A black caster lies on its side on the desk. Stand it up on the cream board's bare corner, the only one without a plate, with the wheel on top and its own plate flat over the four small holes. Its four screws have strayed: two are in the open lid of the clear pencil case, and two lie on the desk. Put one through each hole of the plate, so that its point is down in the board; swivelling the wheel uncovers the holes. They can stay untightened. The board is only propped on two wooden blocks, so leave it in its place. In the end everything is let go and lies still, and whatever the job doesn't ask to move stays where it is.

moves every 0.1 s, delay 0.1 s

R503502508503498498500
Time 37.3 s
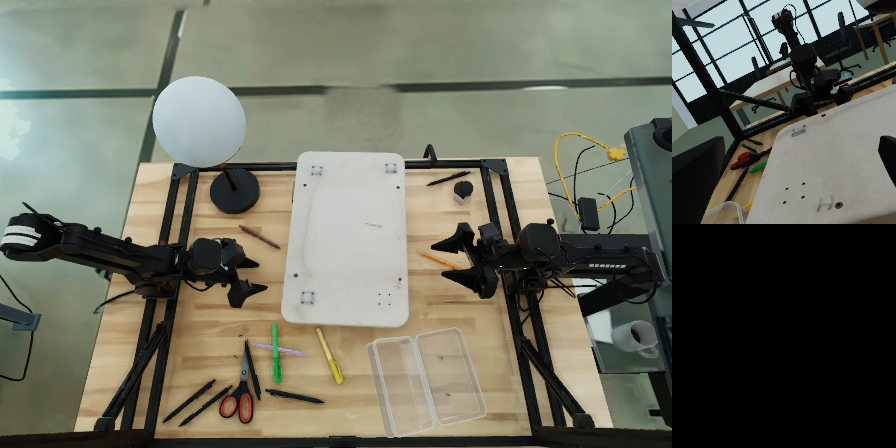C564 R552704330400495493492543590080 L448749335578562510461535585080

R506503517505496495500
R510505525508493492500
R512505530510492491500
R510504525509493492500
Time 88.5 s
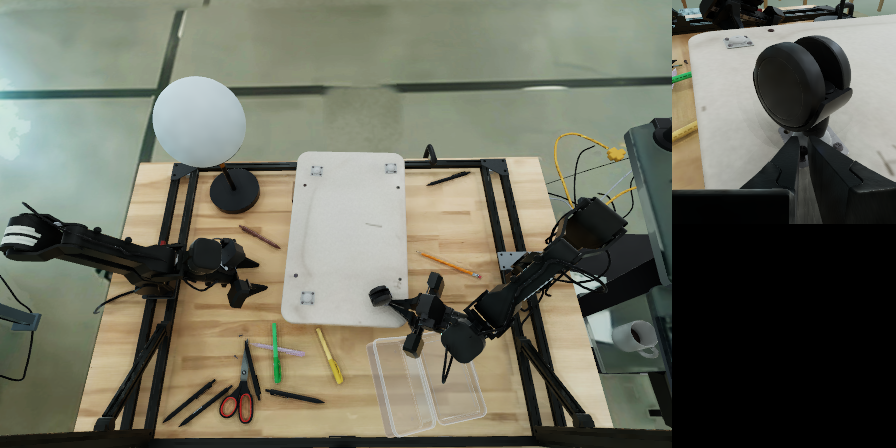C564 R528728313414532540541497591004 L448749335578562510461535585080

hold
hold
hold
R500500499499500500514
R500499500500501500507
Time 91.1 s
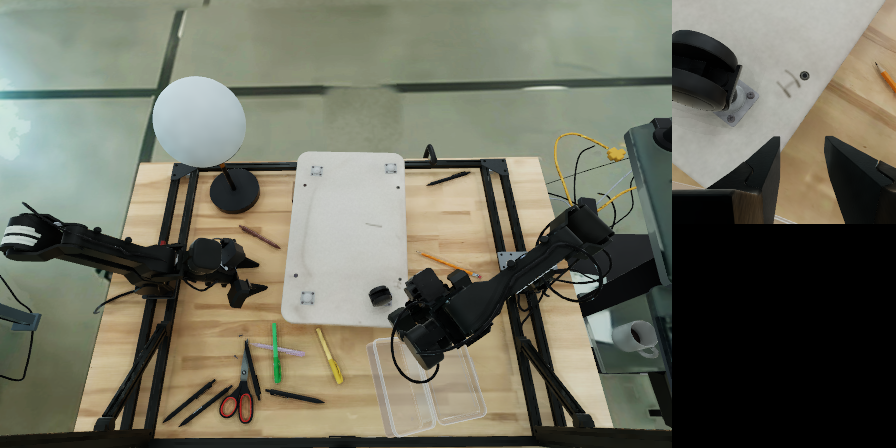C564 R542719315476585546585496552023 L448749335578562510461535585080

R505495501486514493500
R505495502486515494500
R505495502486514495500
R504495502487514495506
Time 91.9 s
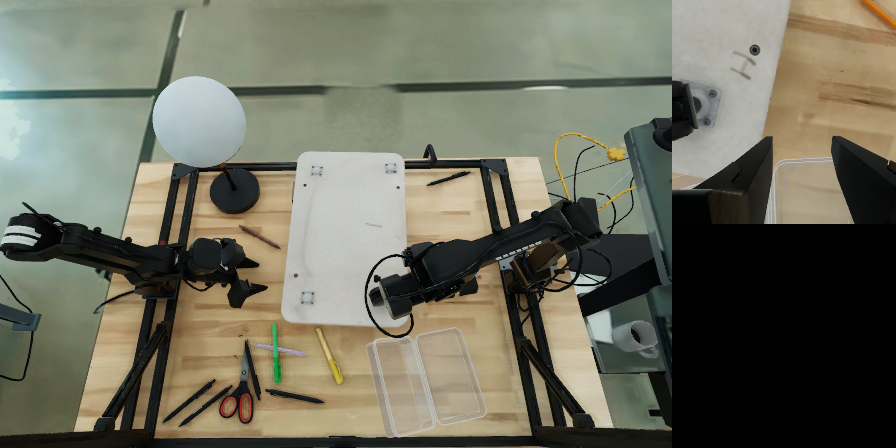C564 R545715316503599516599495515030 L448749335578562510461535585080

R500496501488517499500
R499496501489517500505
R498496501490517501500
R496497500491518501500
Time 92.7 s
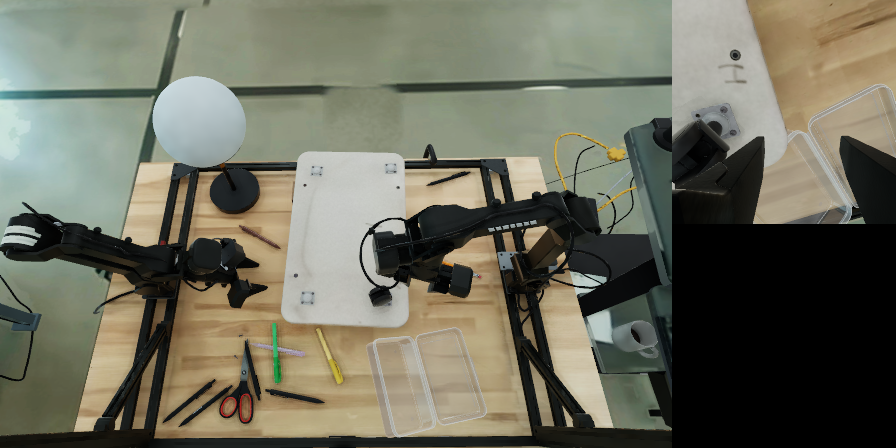C564 R543713317503599487594493466040 L448749335578562510461535585080

R490499500495520501500
R488499500497520501505
R486500500499521500500
R486500500499521500506
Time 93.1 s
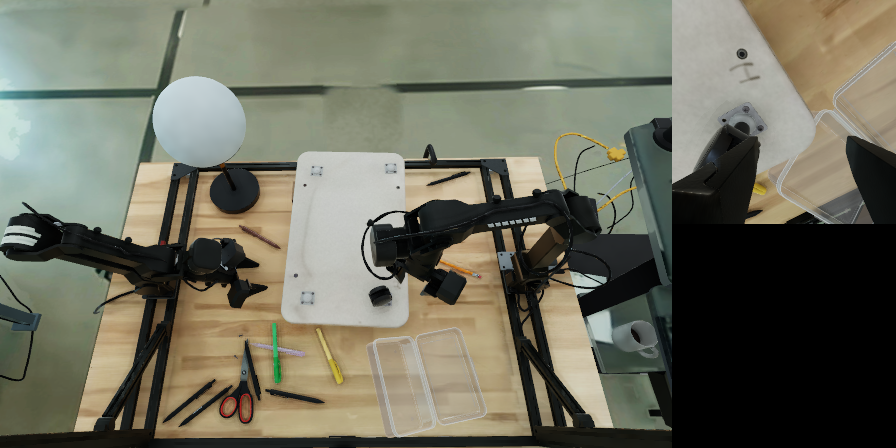C564 R538712317497598482581492442046 L448749335578562510461535585080

R485501501499521500500
R485501501500520499505
R485501500500520498500
R486502500500521498505
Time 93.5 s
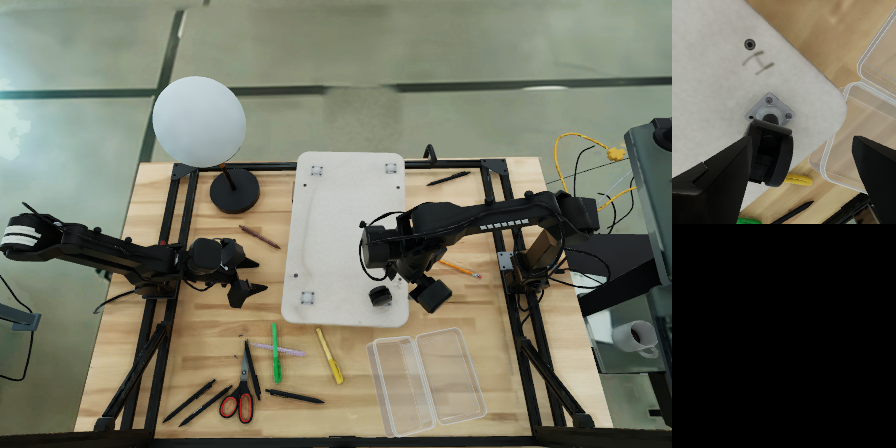C564 R532713316493598484561492421052 L448749335578562510461535585080

R486503501500521498500
R486506501501520496505
R487507500501519495500
R492505500501512497500
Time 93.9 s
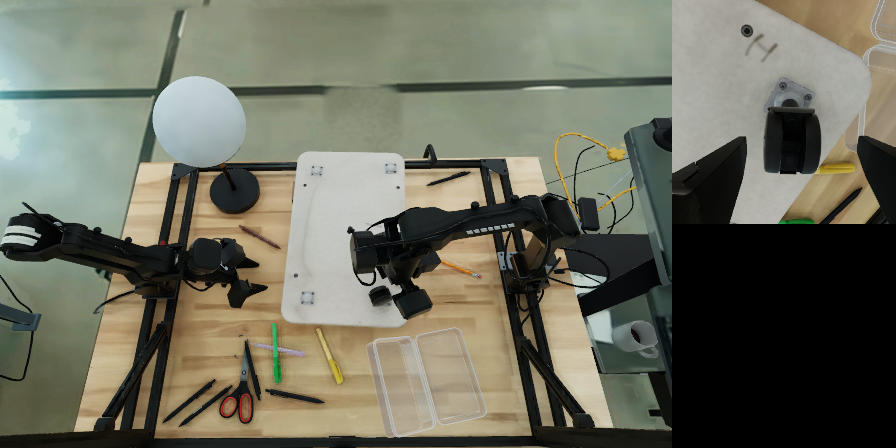C564 R526715316493599488536491407058 L448749335578562510461535585080

R497506500501505496500
R500508501501501494500
R500508500501501494500
R500507500501501495500
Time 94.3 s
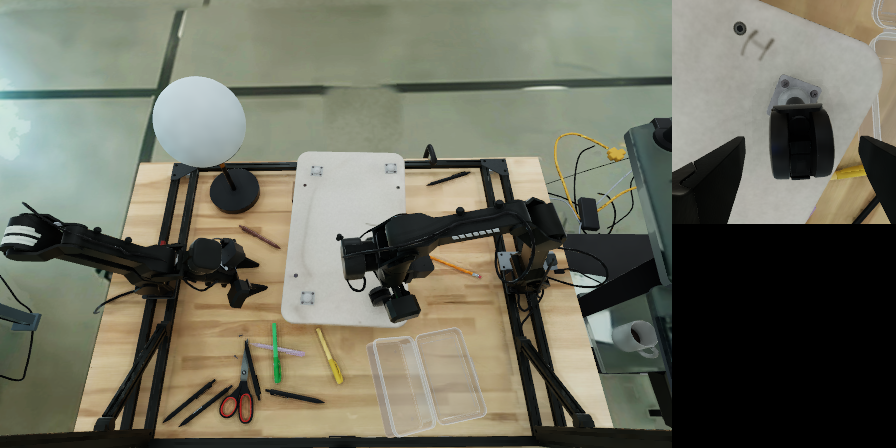C564 R525718316498599490528491405059 L448749335578562510461535585080

R500505501501501496500
R500505501500501496500
R500504500500501497500
R500505500501501497500
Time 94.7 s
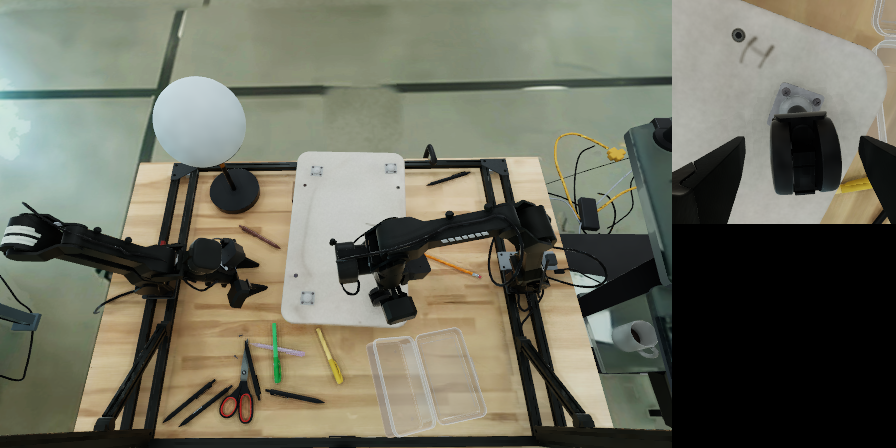C564 R525720316503600491527490404059 L448749335578562510461535585080

R499503500501500497500
hold
hold
hold
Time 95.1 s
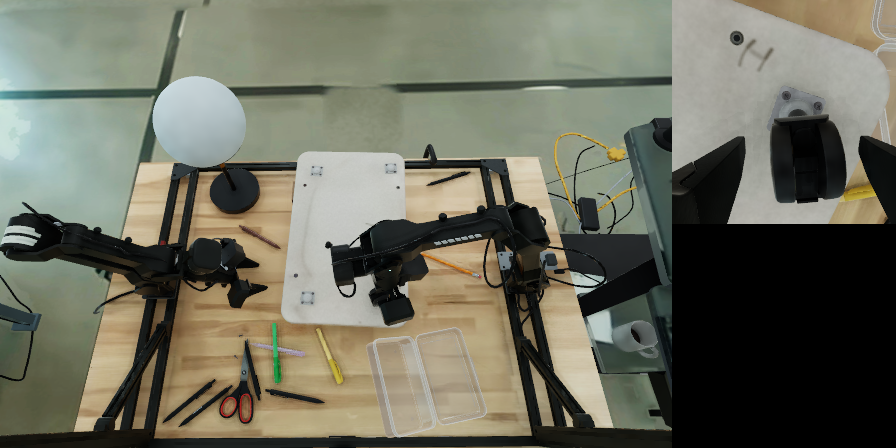C564 R525721316507599491526490404059 L448749335578562510461535585080

hold
hold
R501502500501498500493
R501503499502496500493
R501504500502495499487
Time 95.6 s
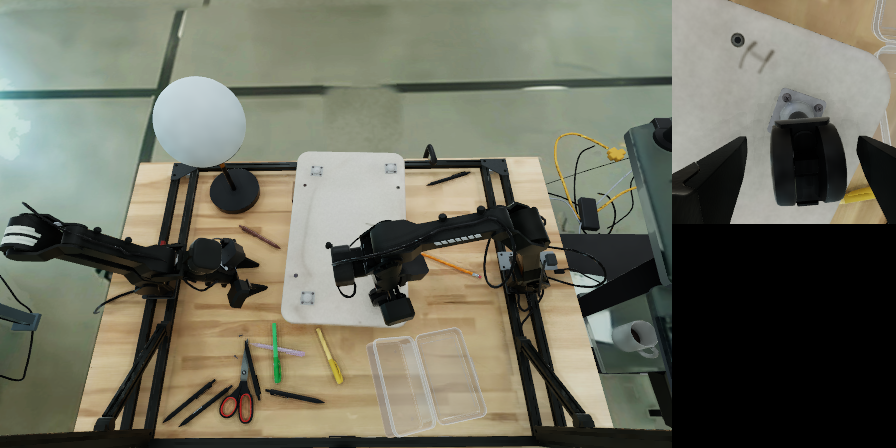C564 R525722316507599492527491404055 L448749335578562510461535585080

R500504500502495499491
R500502500501497500479
R500501500501499500483
R500500500500500500490
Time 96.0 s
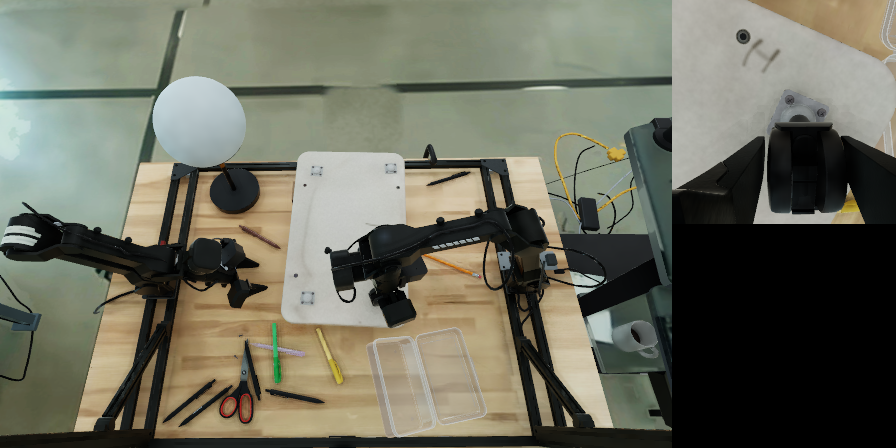C564 R525723316508600495533492406037 L448749335578562510461535585080

R500500500500500500492
R500500500500500500492
R500500499500500500492
hold
R500501500
R500501500499490501490
R500501500499480501490
R501501499499465502490
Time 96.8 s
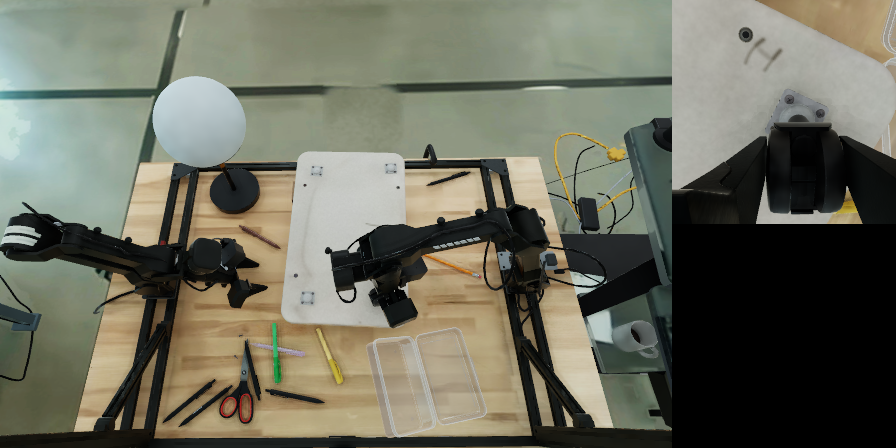C564 R525723316507600495540492409036 L448749335578562510461535585080

R501501499498456502490
R500501499498451503490
R500501500498452503490
R501501500498452503490
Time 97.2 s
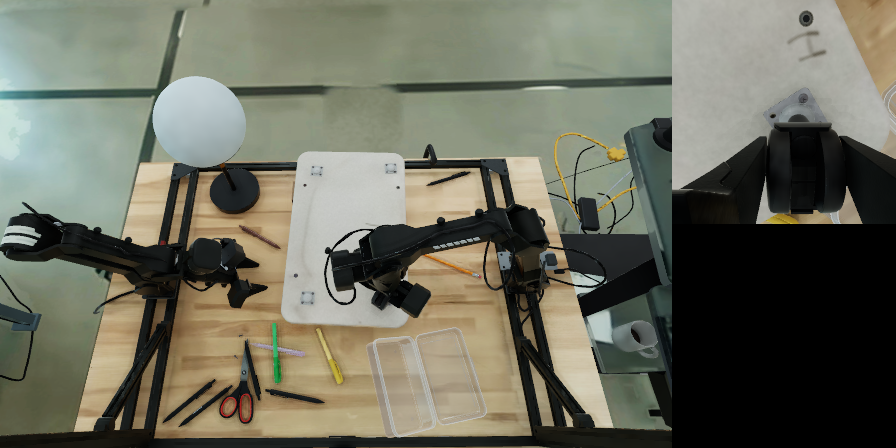C564 R525723316508600495585491448036 L448749335578562510461535585080

R501501500498451502490
R501500500498451503490
R501500500498451503490
R501501500498451503490
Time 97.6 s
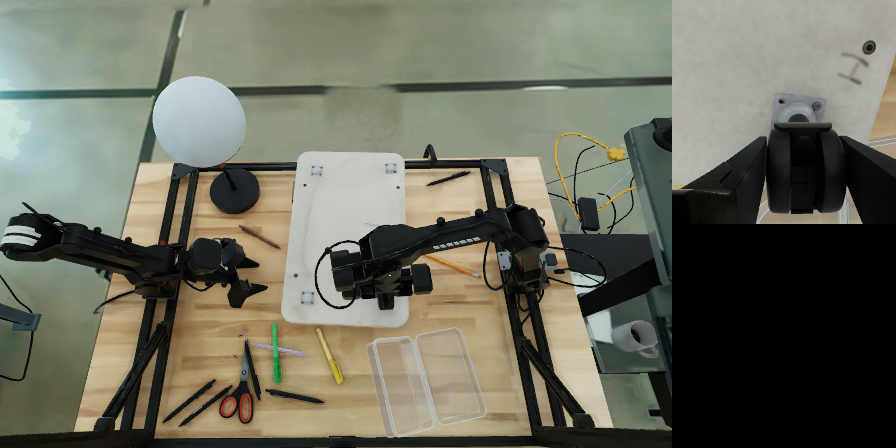C564 R526723316508600495599493514036 L448749335578562510461535585080

R501501500498451503490
R501501500498452503490
R500501501498452503490
R500501500498451503490
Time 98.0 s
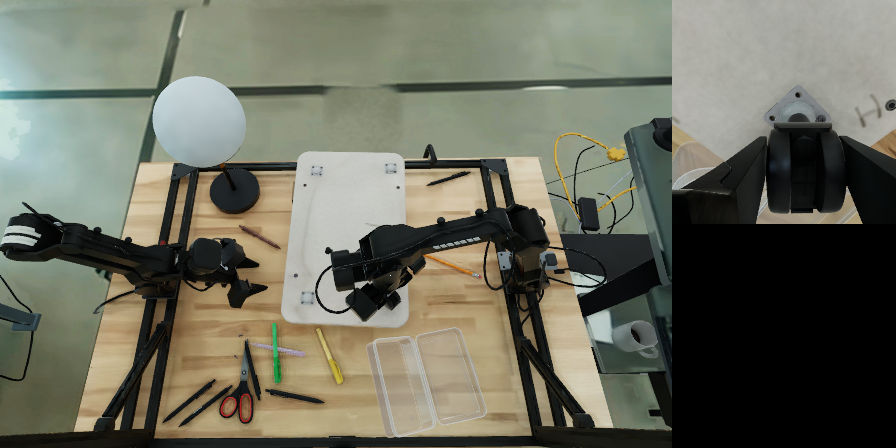C564 R526723316508600495568499573036 L448749335578562510461535585080

R500501501498451503490
R500501500499461502490
R500501500499471501490
R500500500499486501490
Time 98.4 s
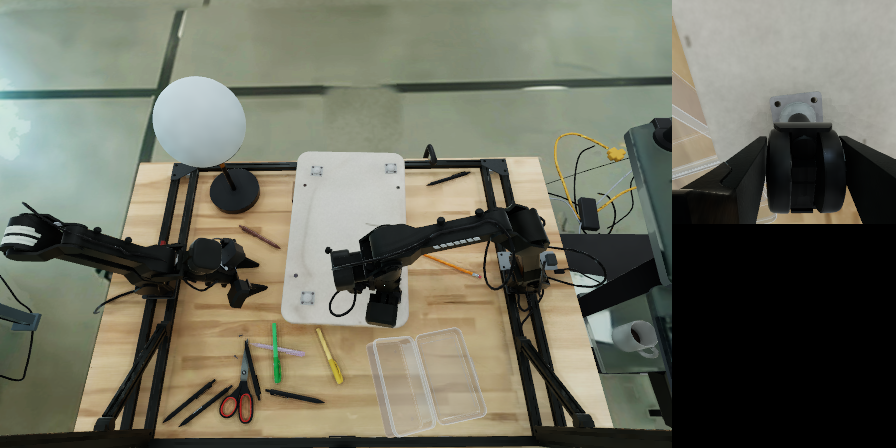C564 R526723317508600496514503599036 L448749335578562510461535585080

R500501501500495500490
hold
hold
hold
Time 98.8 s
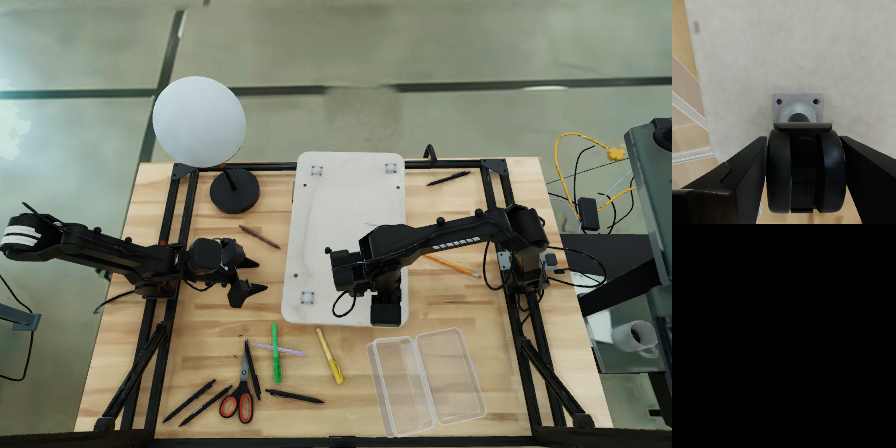C564 R526723317508600495506504600036 L448749335578562510461535585080

hold
R500500500500500500523
R500500500500500500523
R500500499500500500516
R500498500
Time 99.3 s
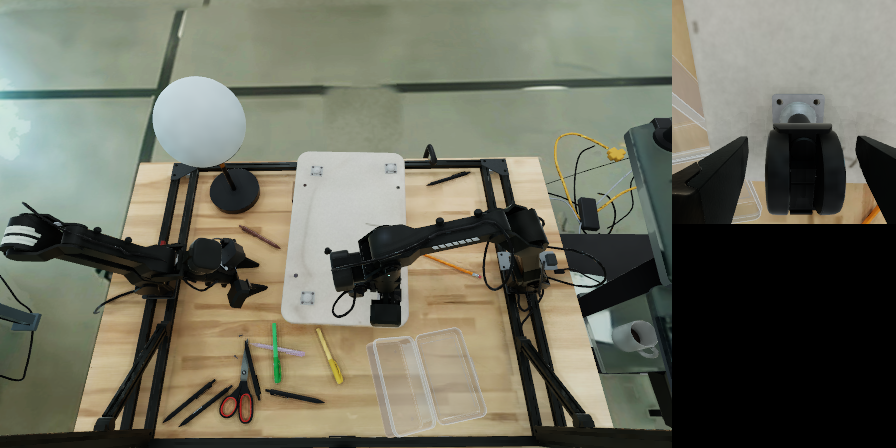C564 R526723317508600496506504600056 L448749335578562510461535585080

hold
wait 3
R499492500499500504500
R499485499498500508500
R498474497498501515500
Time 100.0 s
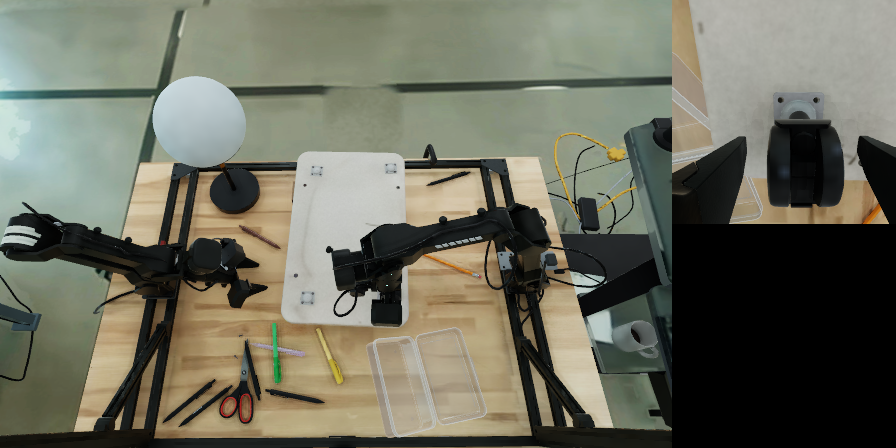C564 R526721317504600495506505600057 L448749335578562510461535585080

R498467494499502519500
R496462484501504520500
R495461477503506519500
R494463473504507518500
